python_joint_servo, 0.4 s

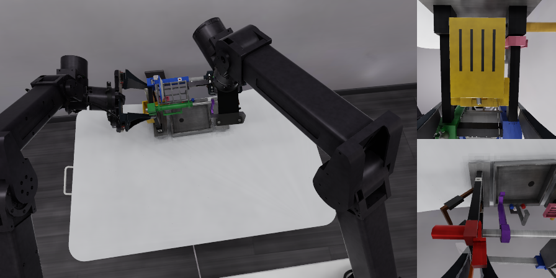R joints 27 133 124 -60 11 -155, 498 -90 165, 34 -1 -94, 1 100 -1, 10. L joints -5 143 111 -40 68 -107, 497 97 140, 2 -93 -37, 100 2 0, 82. Camera 135 -7 743, 37 -5 -93, -13 -99 0
right.servo_j([0.473, 2.329, 2.163, -1.039, 0.187, -2.705])
right.gripper.move(0.010)
left.servo_j([-0.083, 2.487, 1.946, -0.692, 1.180, -1.869])
left.gripper.move(0.082)

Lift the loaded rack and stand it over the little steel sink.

right.servo_j([0.471, 2.331, 2.106, -0.978, 0.186, -2.708])
right.gripper.move(0.000)
left.servo_j([-0.083, 2.520, 1.934, -0.658, 1.186, -1.869])
left.gripper.move(0.042)
